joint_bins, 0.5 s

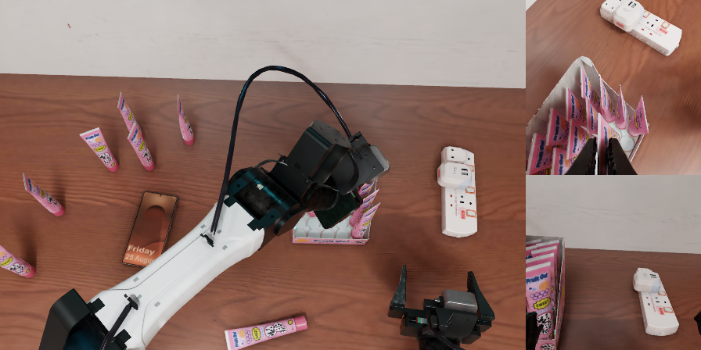R joints 4 1 1 -4 10 -7, 242 -267 196, 99 -12 -6, -11 -98 15, 96. L joints -44 110 100 -34 10 14, 380 -131 231, 39 -60 -70, -86 -50 -5, 6. Camera 75 -4 878, 44 2 -90, 4 -100 0

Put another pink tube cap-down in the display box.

128 128 128 128 128 128 255 128 128 126 130 128 128 0
